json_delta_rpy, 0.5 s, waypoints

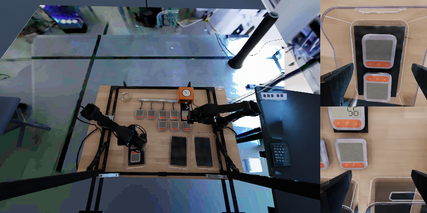R -10 -263 123, 0 -1 -100, -1 -100 1, 79. L -150 201 126, 1 2 -100, 11 -99 -2, 78. Camera -275 24 1013, 41 0 -91, 1 -100 1

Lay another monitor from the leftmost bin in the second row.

{"right": {"rotation": {"roll": 0.1, "pitch": 0.0, "yaw": 0.0}}, "left": {"position": {"x": -7.7, "y": 10.7, "z": -12.1}, "rotation": {"roll": -0.2, "pitch": 0.2, "yaw": 0.1}, "grip": 1.00}}
